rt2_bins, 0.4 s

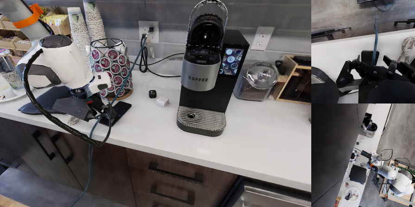R 449 -220 35, 24 -3 -97, 12 99 0, 88. Camera 64 -572 472, 76 24 -60, 31 -95 0

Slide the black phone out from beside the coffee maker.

0 129 127 120 128 128 128 0
